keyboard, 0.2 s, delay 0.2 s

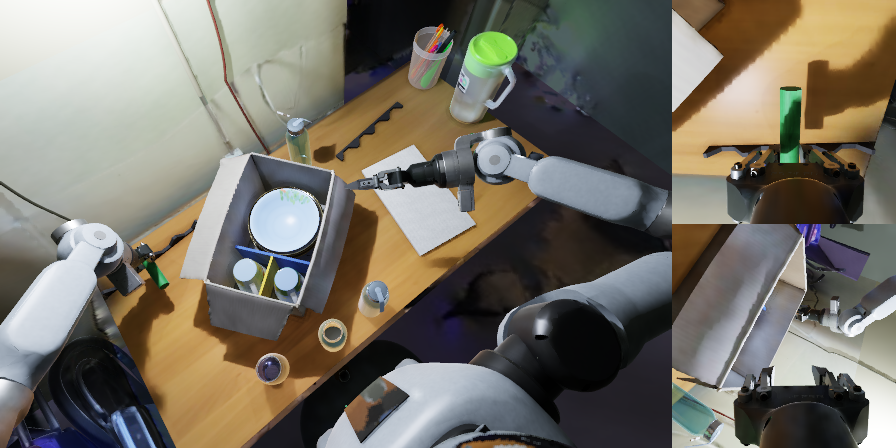R 35 656 363, -96 28 -4, -24 -87 -44, 49. L -483 867 256, -15 96 21, -75 3 -66, 25. Camera 963, 0 92 39, 100 0 0

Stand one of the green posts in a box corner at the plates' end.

R> a11 r6 w3 i1 e2 x1 L> d9 r26 w16 i1 q2 l2 x25
